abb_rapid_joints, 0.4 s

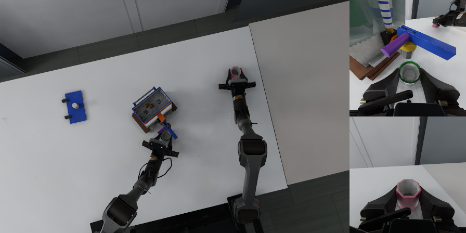R joints -9 139 -75 -5 -45 3, 592 -423 37, 95 -16 -26, -17 -99 1, 46. L joints -51 123 -55 -23 -37 4, 373 -47 26, 73 -47 -50, -53 -85 3, 49. Camera 237 -64 1499, 15 -3 -99, -22 -98 0
T_ROB_R: MoveAbsJ [-8.9,138.6,-74.6,-4.8,-44.6,3.3], vmax, fine, tool0;
T_ROB_R: g_MoveTo 45.7;
T_ROB_L: MoveAbsJ [-51.0,123.0,-55.0,-22.8,-36.6,4.2], vmax, fine, tool0;
T_ROB_L: g_MoveTo 49.0;

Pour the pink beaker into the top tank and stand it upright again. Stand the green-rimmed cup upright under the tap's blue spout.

T_ROB_R: MoveAbsJ [-9.0,139.1,-74.3,-3.9,-45.6,3.6], vmax, fine, tool0;
T_ROB_R: g_MoveTo 35.3;
T_ROB_L: MoveAbsJ [-50.6,123.0,-55.2,-22.7,-36.0,5.2], vmax, fine, tool0;
T_ROB_L: g_MoveTo 42.9;
